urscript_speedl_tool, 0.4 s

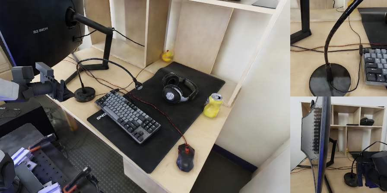R -358 507 609, 57 34 74, 79 2 -62, 74. Camera 608, 2 65 76, 100 -4 0

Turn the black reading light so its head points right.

speedl(in_tool([0.000, -0.001, 0.001, 0.00, -0.01, 0.01]), a=5)
rq_move(1)
